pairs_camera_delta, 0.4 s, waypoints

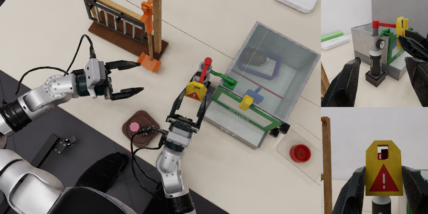R 77 -25 684, 32 -91 -28, 93 36 -9, 44. L -54 -69 684, 99 -16 4, 17 96 -23, 55. Camera 849, 0 -24 -97

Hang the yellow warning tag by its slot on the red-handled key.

R: position x=+7 y=-11 z=+5 rotation rx=-0.2 ry=-0.6 rz=+0.1 grip=-44 | L: position x=+0 y=+0 z=+0 rotation rx=-0.1 ry=+0.0 rz=+0.1
